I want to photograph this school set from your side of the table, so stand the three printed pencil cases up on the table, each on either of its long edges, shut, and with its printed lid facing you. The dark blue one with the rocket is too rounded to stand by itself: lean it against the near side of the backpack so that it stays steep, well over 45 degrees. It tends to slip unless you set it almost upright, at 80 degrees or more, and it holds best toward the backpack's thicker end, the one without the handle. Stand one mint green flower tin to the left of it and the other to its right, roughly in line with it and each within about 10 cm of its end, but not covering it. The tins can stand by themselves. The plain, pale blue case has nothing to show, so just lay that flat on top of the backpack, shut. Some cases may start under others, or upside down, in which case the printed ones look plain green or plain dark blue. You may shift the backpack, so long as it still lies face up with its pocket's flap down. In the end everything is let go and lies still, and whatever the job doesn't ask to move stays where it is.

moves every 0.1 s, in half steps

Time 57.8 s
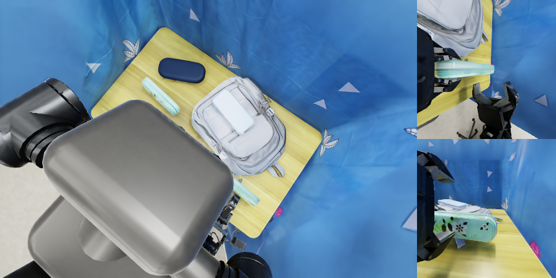C583 R529692222557525578489597477107e495610130 L518706235564550442436493423042e403647266

L506516497e508504515
L506514500e509502519
L503512503
L501510501
L503508500
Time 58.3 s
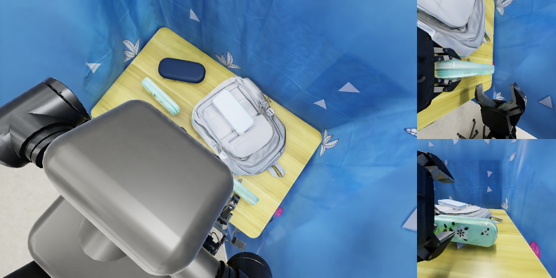C583 R529692222557525578489597477107e495610129 L518709235564550442436493423042e404648268

L503508500
L506506500
L506502500501500499530
L507498499501500499530
L504498499501500499522
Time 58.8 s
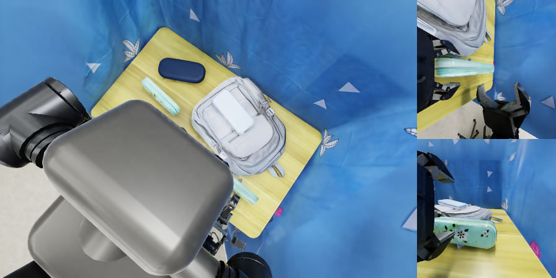C583 R529692222557525578489597477107e495610129 L518711234564550442436493423068e404648268

L506498500500500500506
L503498500
L503498500
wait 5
R501496499 L488488511
R503492500 L475480523
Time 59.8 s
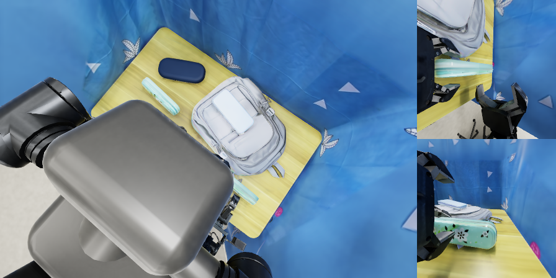C583 R529691222557525578489597478107e495610129 L518709236565550442436494423071e403647268

R506490500 L458476537
R507488499 L450470543
R507488499 L451470541
R501482513496494496500 L454476547504498504535
R494476527495490491500 L457478554508496509535
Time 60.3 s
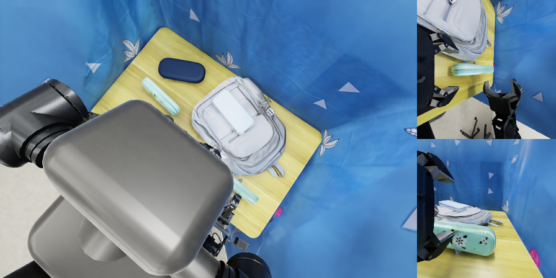C583 R530687224555525579492597475107e496608128 L507702247564552444437494423091e392642274

R493478528498492491500 L463480552509494510524
R488488532495490491500 L470486556511494512507
R488494540493488490500 L472494565512494513500
R488494543495488488500 L478494574514494512500
R493496531496492493500 L485496549510496508500
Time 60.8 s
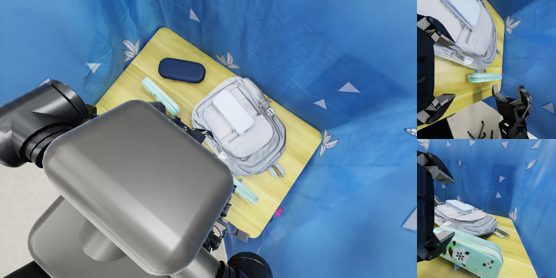C583 R527684233549524584503595470107e497611129 L500699261561564452442495419107e386638279

R493500528495492494500 L487498552510496508500
R491500535493490490500 L481500563511494512500
R491498541493488490500e495518512 L482498578514492512500
R496500528496492496500 L487498552510496508500
R499500525497494494500 L486500553510496508500
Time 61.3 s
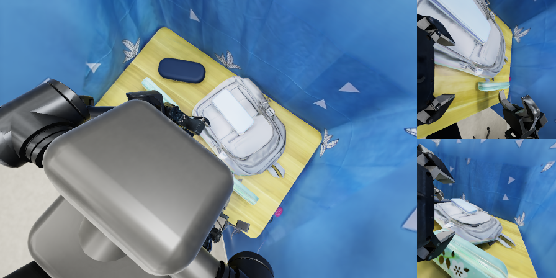C583 R524684240544526586513593466107e497614131 L497699275557572461446497416107e385636284

R494500532495490491500 L481502563509494510500
R489502539493488493500 L480500577511492512500
R494500527496492496500 L486498553508496509500
R497496527496492493500 L486498553507496507500
R493500534495488491500 L481500563508494509500
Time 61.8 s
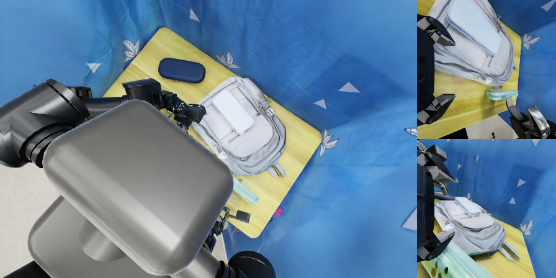C583 R522684247538528588522590462107e498617133 L493698289552579468450498413107e385635288

R492498539495488491500 L479502578511492512500
R497498527496492493500 L484502554508494509500
R496498525497492494500 L484500554507494507500
R491500532493488493500 L477502564507494510500
R491498538495488491500 L473502578509492513500
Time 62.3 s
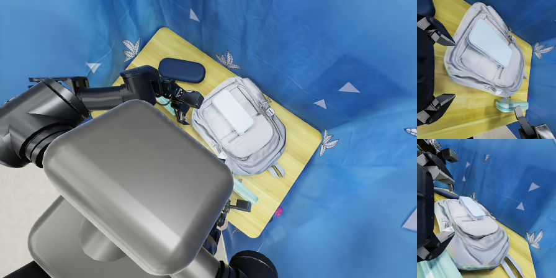C583 R520684255531530590532586460107e501621135 L488699305546585476456499410107e386633294

R497496527497492494500 L483502553505494509500
R496498525496492496500 L483500553507496507500
R494498532495488491500 L477502564507494510500
R494496538495486491500 L473502578508492512500
R497496527497490494500 L481502554505494509500
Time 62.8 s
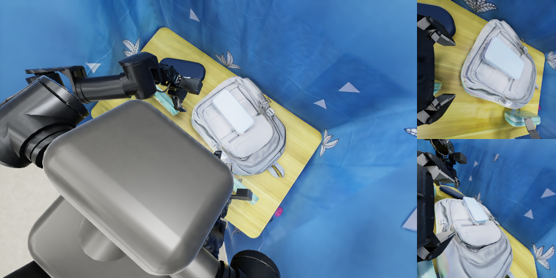C583 R518684261525533591540582459107e504625137 L483699318541590482460500408107e387631299

R496494525498490491500e504512510 L480502553505494509500
R491498532493488490500e506516513 L475502562505492512500
R497496538495488491500 L472502576506492513500
R498494528497490494500 L481500554505494509500
R497496527496490493500 L477502553505494509500
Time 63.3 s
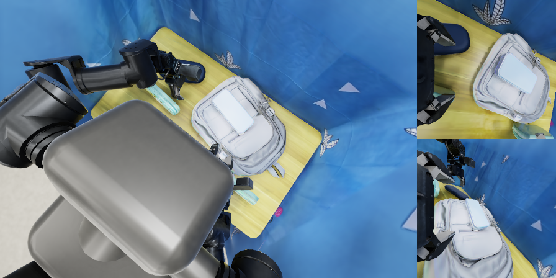C583 R516684268517536592551577461107e508628141 L478699333533594488465500406107e389629304

R491496532493486490500 L473504559502494511500
R491492538495484488500 L468504575505492514500
R497492527498488491500 L480502553505494509500
R494494529496486493500 L479504551504494510500
R490496536493482490500 L471508561504492513500
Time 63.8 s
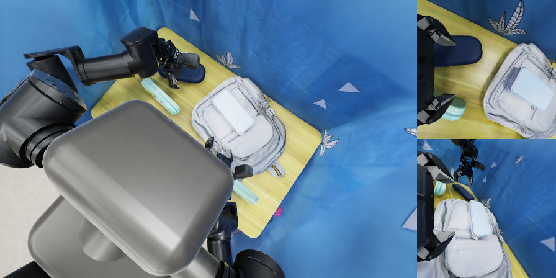C583 R513684275509540591560571463107e513632144 L473701345526596491470499405107e391627309

R493490544495482486500 L466506573505490514500
R497490530498488491500 L478504547502494509500
R494490529498486491500 L482508540502494509500
R490494531495482488500 L479512540502494511500
R495488534498484489500 L481510539504494510500
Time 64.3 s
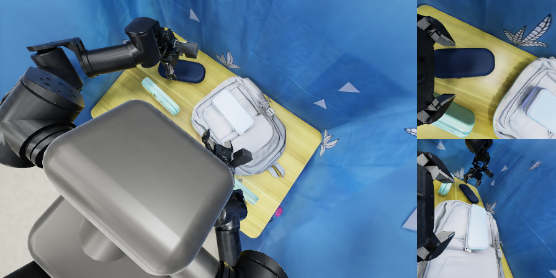C583 R510682283499544590572563471107e520637151 L467703359516599496476500403107e396626314

R498490528498488491500e514516525 L486508532501496507500
R499494517499494496500 L491506516
R499492517499494496500 L495508512501498504500
R496494517496490493500 L495514510503498506500
R496490520499490493500 L495514507
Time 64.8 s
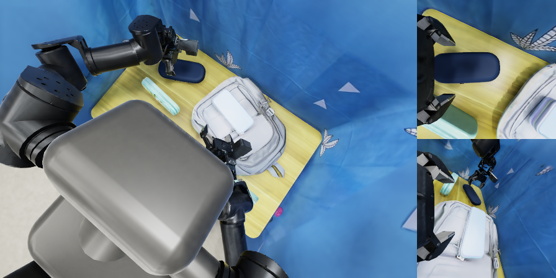C583 R508681287493546588578558476107e523639155 L465705363512599497478500402107e399626315

R496492517500492494500 L495510507501498504500
R496494514499492496500 L495510507
R498494513497492494500 L497510505500498503500
R498494513499492496500 L495510507501496504500
R498496513499494496500 L497508508
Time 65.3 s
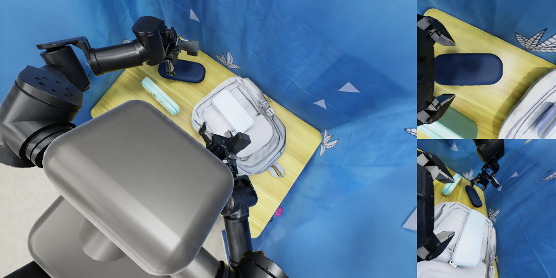C583 R507680290489548587582554480107e526641159 L464707364509600498480500402107e400627316

R500498508 L498504504
R501498504
hold
hold
L481522503500500503500
L468538507501498504500
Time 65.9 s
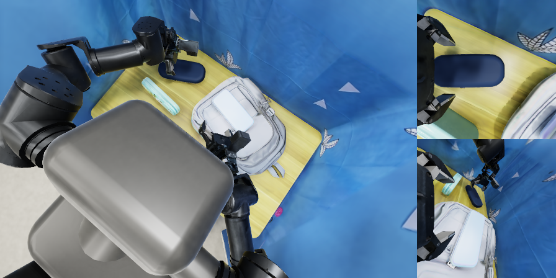C583 R507680291489548587582553481107e527641160 L462710365508600499481501402107e401627316

L464542502500498506500
L479526497
L490524498
L499528499
L499526496
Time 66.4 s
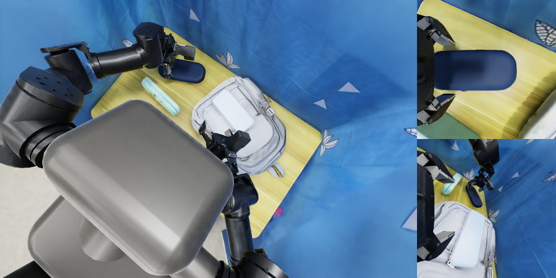C583 R507680291489548587583553481107e527641160 L459717366506600499481500402107e402629314

L500516497
L500514500
L500514500
L501514499
L501514499
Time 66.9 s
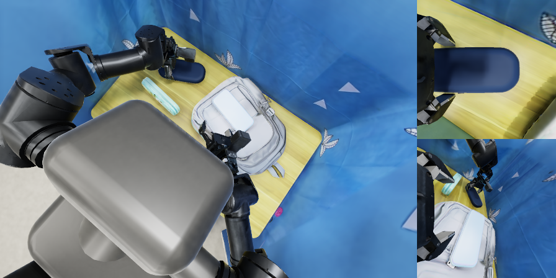C583 R507680291489548587583553481107e527641160 L459721365506600499481500402107e403630313

L501512499
L500510500
L500506500501498501477
L500502500501498501477
L500500500500500500479
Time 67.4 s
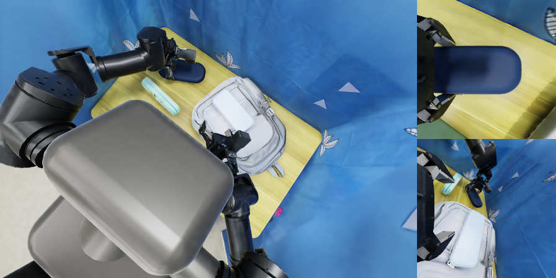C583 R507680291489548587583553481107e527641160 L459722365505600500482500402105e404630313

L500500500500500500479
L500500500500500500479
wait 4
L500478500
L500456500
R491494502499494496469 L499438499494502503490
R483486505498490491469 L496430493490502507490
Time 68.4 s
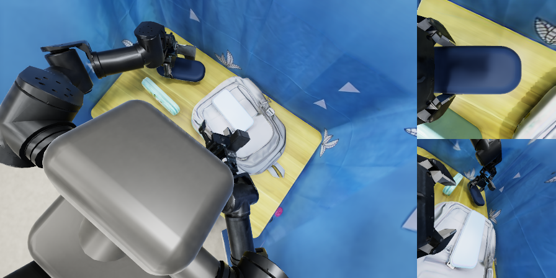C583 R506679291488549586584551482090e528642161 L458713364503600495482496402105e402628315

R484484506499490493477 L501438499494500505490
R479482513498486489495 L504446483487500506490
R472478520492480483500 L499444463478498512490
R476474524496482487500 L501454475484500509490
R479472527498482486500 L503458470483500508490
